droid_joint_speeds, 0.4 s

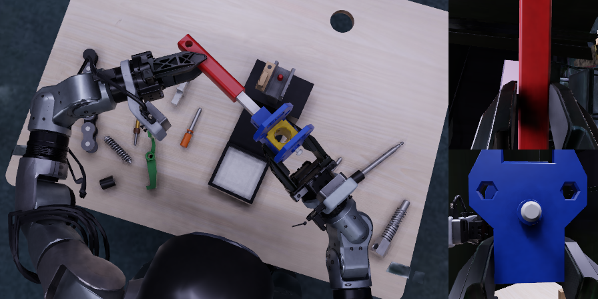R joints -18 -21 18 -5 37 -21 43, 272 -17 328, 45 80 41, 88 -48 -3, 40. L joints -37 49 1 28 30 -67 -16, 342 125 321, 56 -83 1, -6 -5 -100, 22. Camera 112 11 1082, 16 5 -99, 32 -95 0

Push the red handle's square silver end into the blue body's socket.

[0.01, 0.01, 0.01, -0.02, -0.02, 0.01, -0.01, 1.00, -0.02, -0.01, -0.02, 0.00, -0.05, 0.00, -0.05, 1.00]
